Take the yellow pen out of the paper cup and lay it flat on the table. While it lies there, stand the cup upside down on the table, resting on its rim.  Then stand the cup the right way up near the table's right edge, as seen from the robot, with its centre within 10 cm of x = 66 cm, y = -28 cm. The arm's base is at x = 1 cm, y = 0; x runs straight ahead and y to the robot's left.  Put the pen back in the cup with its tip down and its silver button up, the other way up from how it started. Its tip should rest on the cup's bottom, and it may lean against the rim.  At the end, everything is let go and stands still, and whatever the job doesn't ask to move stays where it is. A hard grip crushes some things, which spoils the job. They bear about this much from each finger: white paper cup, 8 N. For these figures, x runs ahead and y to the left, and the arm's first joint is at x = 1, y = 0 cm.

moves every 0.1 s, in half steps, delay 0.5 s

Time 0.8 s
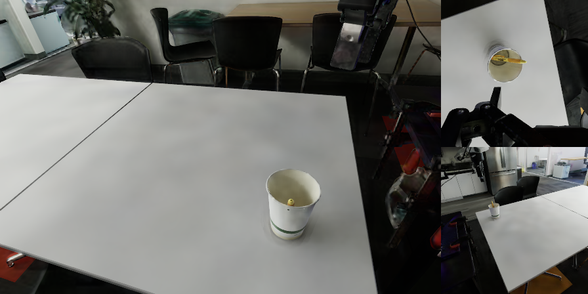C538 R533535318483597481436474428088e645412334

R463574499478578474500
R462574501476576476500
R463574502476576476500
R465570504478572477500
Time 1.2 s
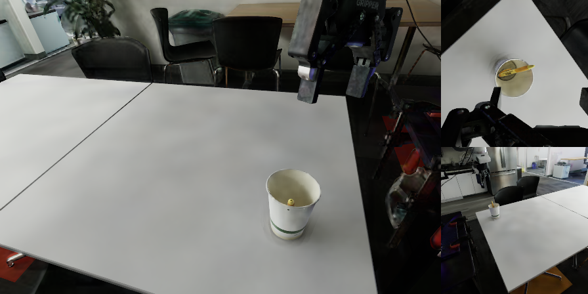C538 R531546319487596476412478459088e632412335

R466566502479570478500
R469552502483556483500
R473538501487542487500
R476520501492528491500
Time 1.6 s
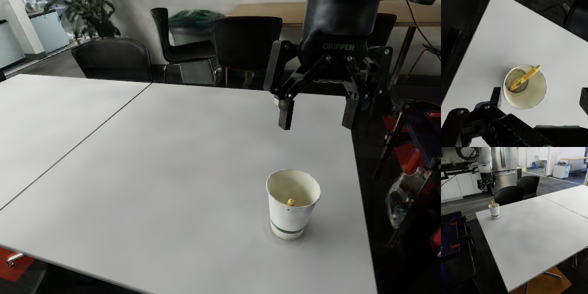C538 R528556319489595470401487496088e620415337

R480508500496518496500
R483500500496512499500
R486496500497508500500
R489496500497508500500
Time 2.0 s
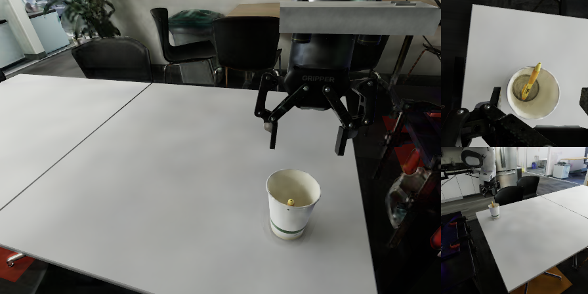C538 R526565320489593465403498524088e611419339

R489496500497506500500
R490498501
R494500500
hold
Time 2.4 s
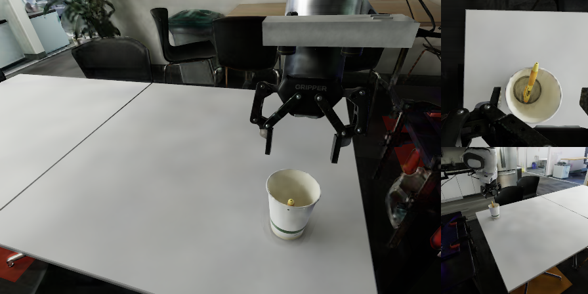C538 R525567320489593465404500529088e608420339

hold
hold
hold
hold
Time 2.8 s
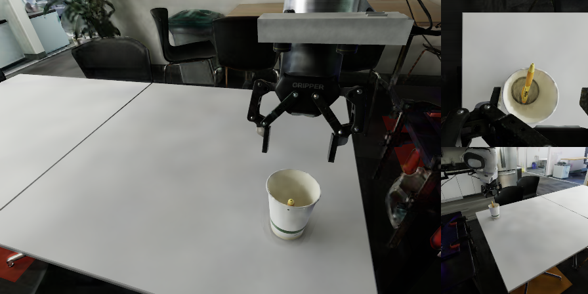C538 R524566320488593464405500531088e608420340

hold
hold
hold
R499520490500510500460
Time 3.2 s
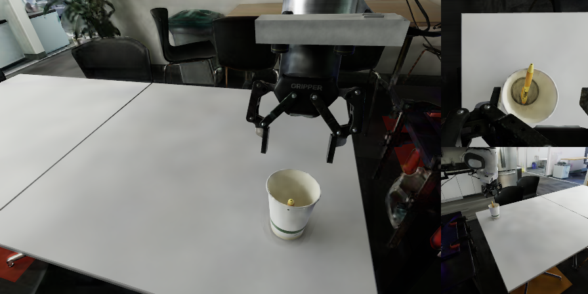C538 R524566320488593464405500532088e607420340

R496538482500518500460
R497540483503518500460
R497548483503514500460
R495546486503512500461
R492544486503510500470
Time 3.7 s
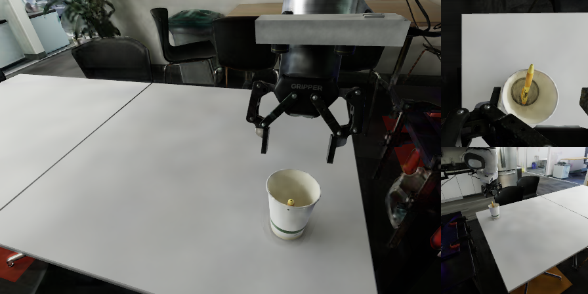C538 R524567320488592464405500533085e606421340

R490532490504506501480
R490530493503502503489
R492526494
R492524494
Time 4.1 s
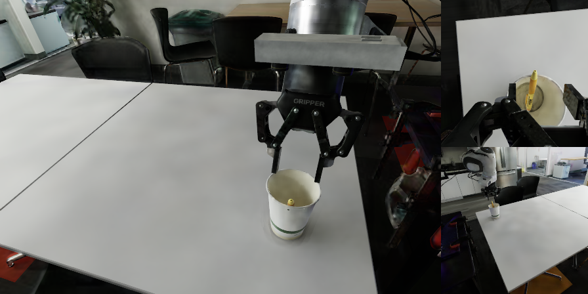C538 R524572317485592465409501541048e603423339

R493524496
R493522498503496503500
R494522500504496504500
R493522501504496504500
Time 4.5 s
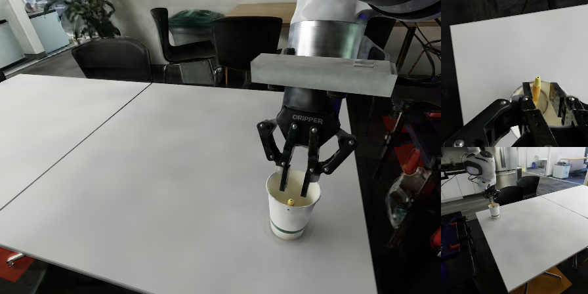C538 R523576315484592465411502545028e599425339

R496518501504494504500
R496512504503494503500
R497508506503494503500
R496504507504494504500
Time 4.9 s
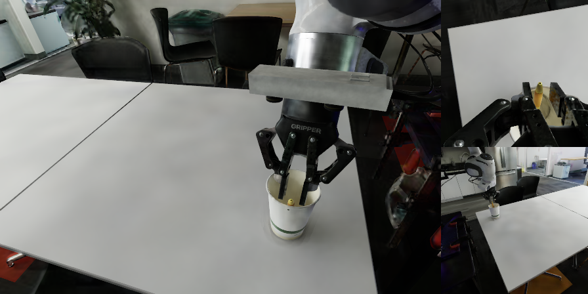C538 R523579313484592465411502546028e596427339

R498504507504494504500
R498504507504494504500
R500504506
R501504504
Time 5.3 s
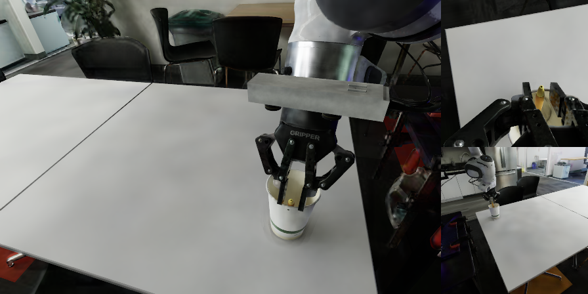C538 R522581313484592465411502546028e594428340

hold
hold
hold
hold
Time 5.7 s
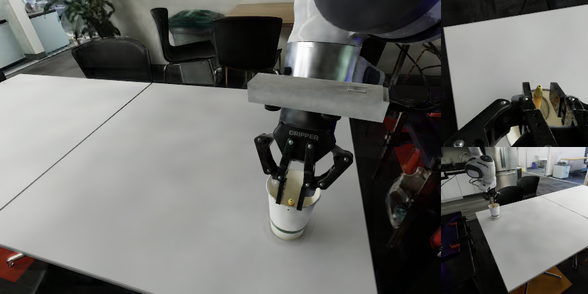C538 R522581313483592466411500545028e594428340

R500502500501500499472
R500502500501500499472
R501502501501502499475
R503502506500502497484
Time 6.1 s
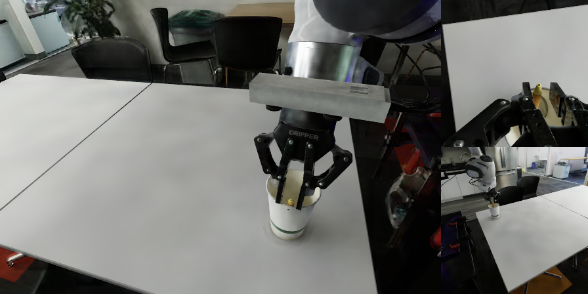C538 R522581314483592466410499544028e594429340

R501500504500502497491
R501500504500502497491
R503500503500502497491
hold
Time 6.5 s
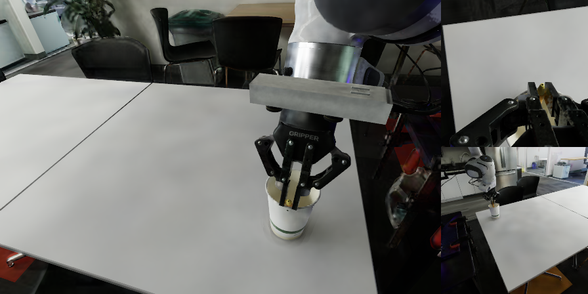C538 R522581313483593466410499543009e594429339

hold
R503500500
R504500499
R502482493
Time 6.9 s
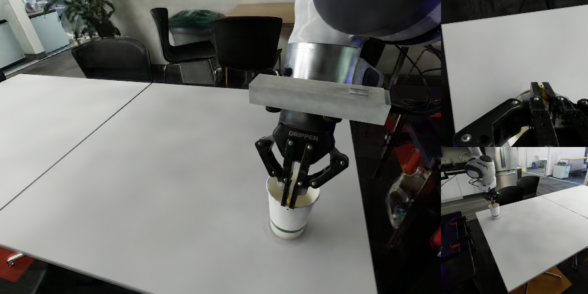C538 R522581314483593467410499544009e594429339

R500464486
R499434482
R498404475
R500374472
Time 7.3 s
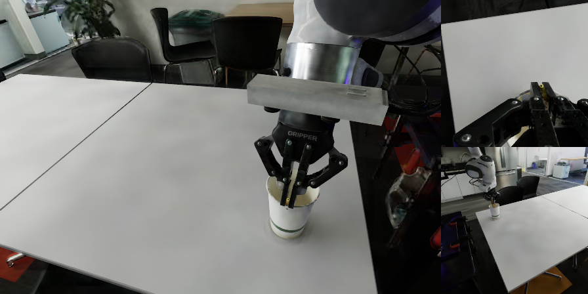C538 R521581314483593467410499545009e594429339

R505356470
R512356475
R515362478
R519390482
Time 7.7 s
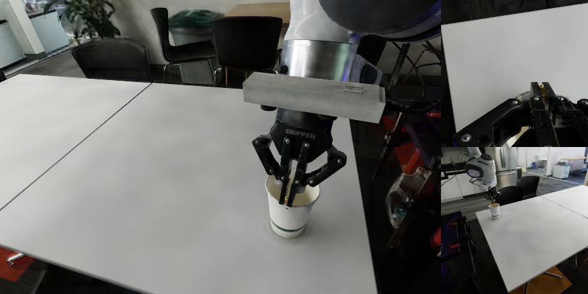C538 R520578313484593468411500545009e597426338

R519416488
R519446490
R518468493
R516480493
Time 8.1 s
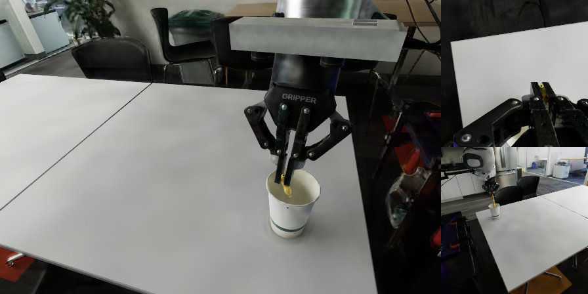C538 R518560310483593467410500545009e608420336

R514484492
R511484492
R510482490
R509482492
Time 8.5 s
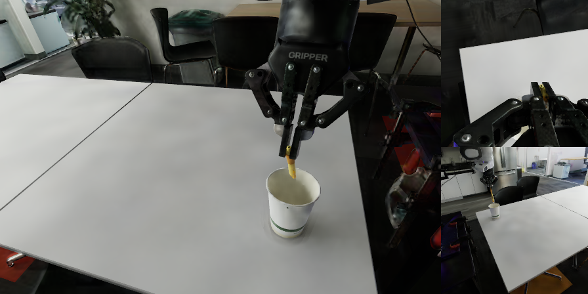C538 R518552309483593467411500545009e616416335

R506486494
R504492496
R501498499
R501502499
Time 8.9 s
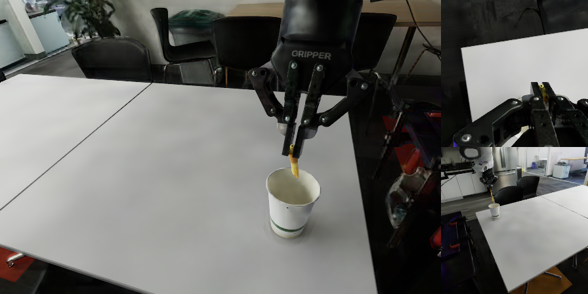C538 R519552309484593467411500545009e617416335

hold
hold
hold
R496502499
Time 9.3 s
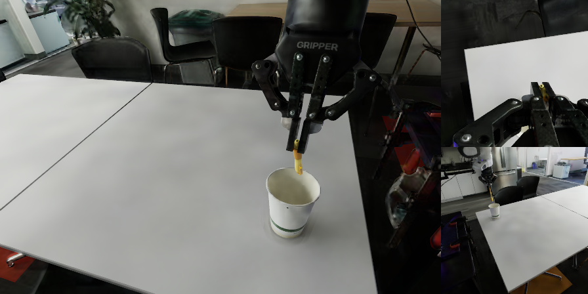C538 R520549308483593466410500544009e619415335

R497502500
R496502501
R496502501
R496502501
R496502501
R496502501
R496502501
R496502501
R496502501
R497502500
R496502499
R496502499
R496500499
hold
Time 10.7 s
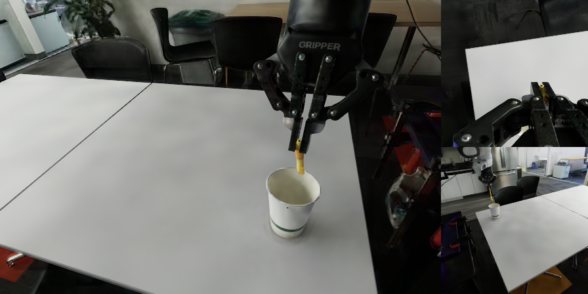C538 R520550308484593466410500544009e619415335

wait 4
R488518545517508489491
R476538590533516476491
R467558624544524465491
R461572638549528458491
R458584635547530457491
R455592629547528457491
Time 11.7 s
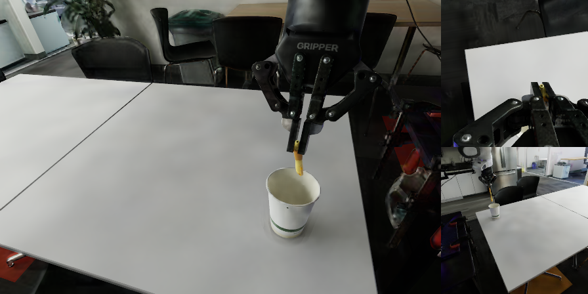C538 R520550309484593468410500545009e617416336

R454600619546526458491
R454606614547526460491
R456614610546524461491
R456616607547522463491
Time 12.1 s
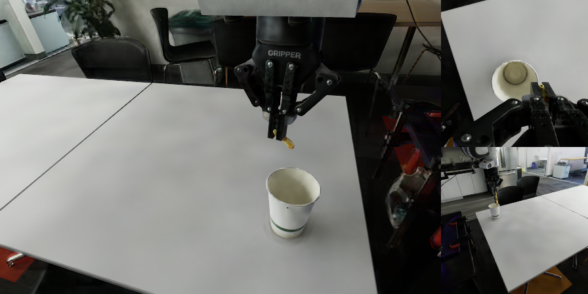C538 R516558329499600493417503555009e608420337

R456618601544520465491
R456618598543518467491
R459610579536514474491
R464602563529510478491
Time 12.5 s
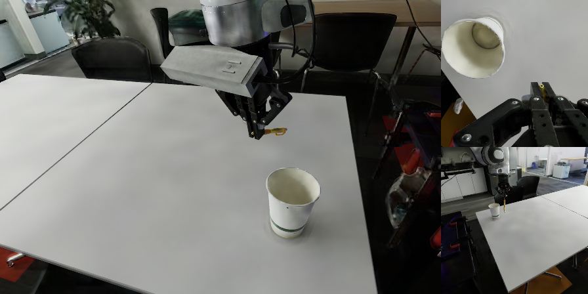C538 R512572347519597514426505567009e591433337

R471584536520504486491
R477568519513502490491
R483546505509500494491
R486530500506498494491
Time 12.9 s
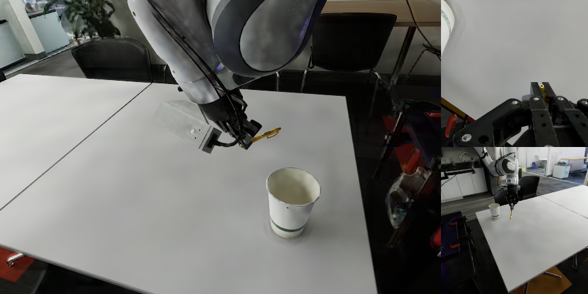C538 R508590362536589529434502575009e575451334

R490516498504498496491
R493510498e495526474
R496504499e498518475
R497502494
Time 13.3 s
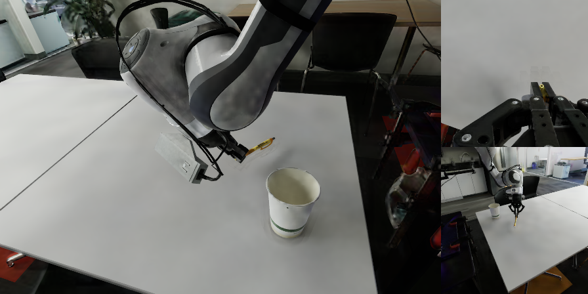C538 R506604366541585533437500577009e567467334

R497500491
R497500491
R497498491
R499498490
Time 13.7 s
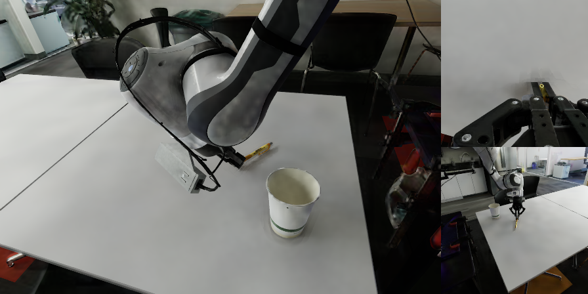C538 R505607367541584535437499577009e566471333

R500498492497498497519
R501498496497498497519
R501498501499498499519
R501496504499498499510
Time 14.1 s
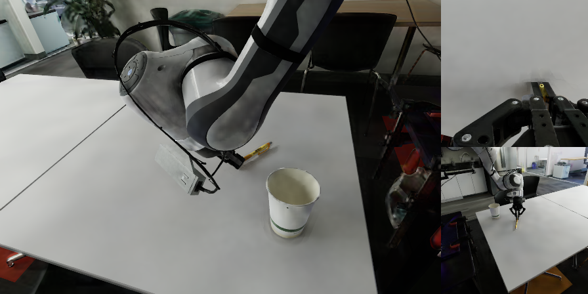C538 R504607367542584536437498578009e566472331

R501496504
hold
hold
hold
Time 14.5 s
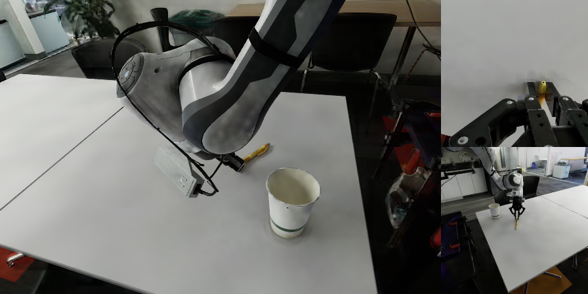C538 R504607366542584535436500577026e566473330

hold
hold
hold
hold
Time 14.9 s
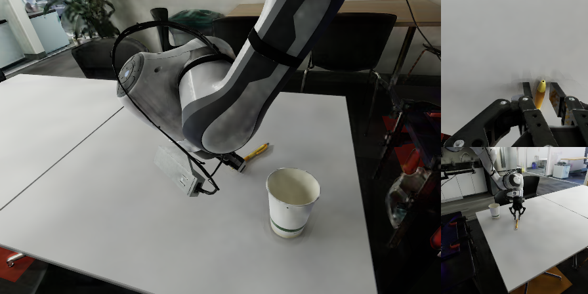C538 R504607366542583535436500577028e566473330

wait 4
R497466494
R494432491
R502418482487496501500
R512418475476492501500
R537442464456488501540
R557466456439488500540
R569488453426490507540
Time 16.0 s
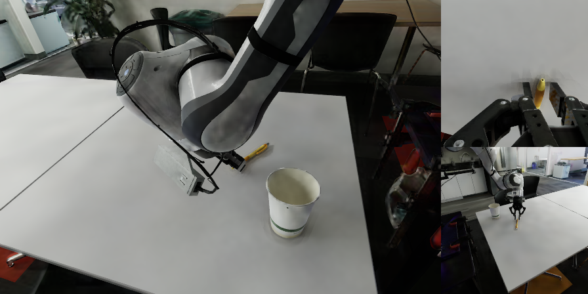C538 R504605366543583535436500577028e566471331

R571498453421492513540
R571500453422498523540
R570500452425502528531
R569498450430508537523
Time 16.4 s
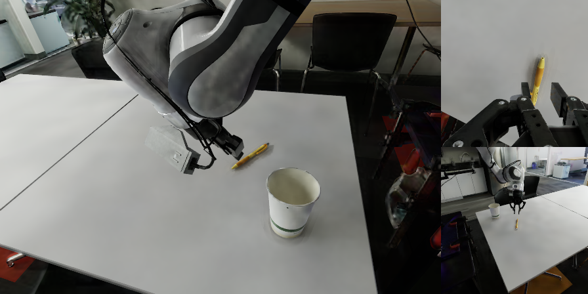C538 R505595362542588523432513573039e569462335

R567496452433512543514
R566496456440516550506
R566496461445518553500e571456593
R564496469451518556500e572470597
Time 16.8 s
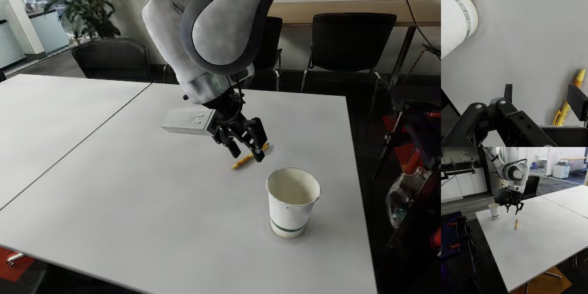C538 R513595356536592486429537561073e575452349

R564496471457518559500
R560498473459518562500
R558502477462518562500
R554508478462518562500
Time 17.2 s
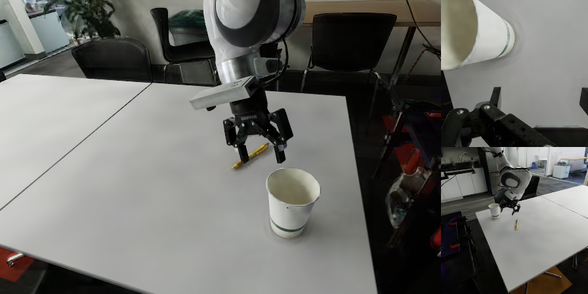C538 R519595348512586450424540551088e583446365

R550516477464516563500
R544520474464514560500
R539518468464512557500
R527516471471510545500
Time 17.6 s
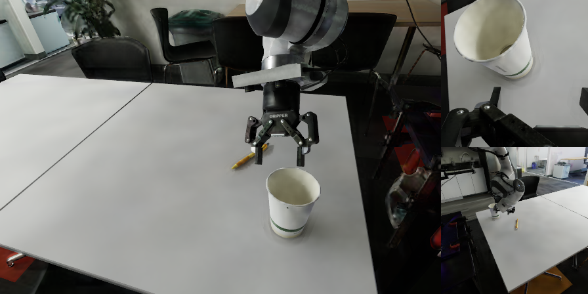C538 R526592343481569430417527548088e594446381

R519514473477508534500
R509512478486506517500
R503512480491504506500
R502512484
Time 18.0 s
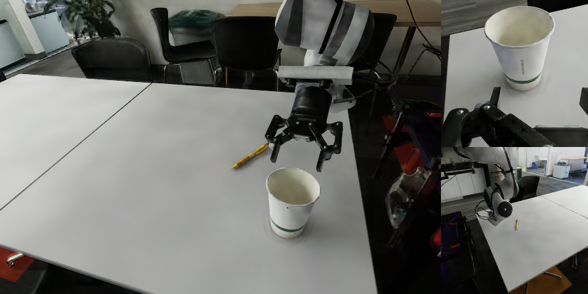C538 R532592342458545421414507550088e606454399

R503512486e485506496
R506512489499500493500e486502494
R510516490499500493500
R511516492499500493500
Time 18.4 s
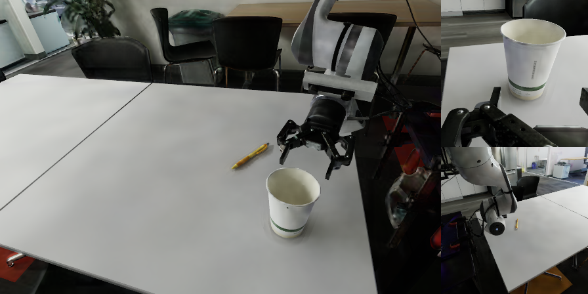C538 R534592340449530420415498553088e613464408

R513516493499500493500
R510514496500500494500
R507508499
R503504500
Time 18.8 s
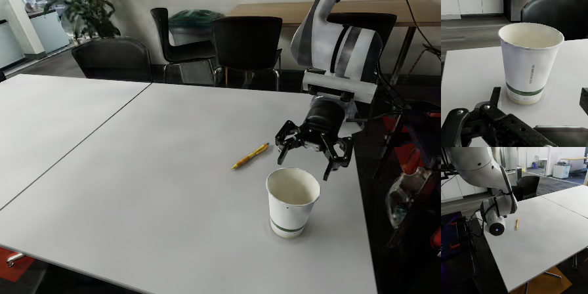C538 R533592339448529419415497553088e612465408

hold
hold
hold
R485510479
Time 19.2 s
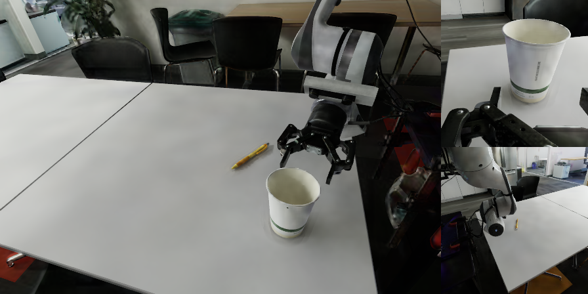C538 R535593338449530419415499553088e611465408

R470520454
R468518453
R460522444
R458522448
R461520457
R465518461
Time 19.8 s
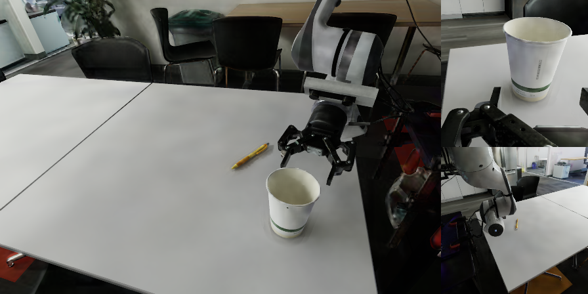C538 R534594337449531420416501554088e610466408

R468516467501502507500
R471514473501502507500
R475512480501502507500
R478510483503500506500
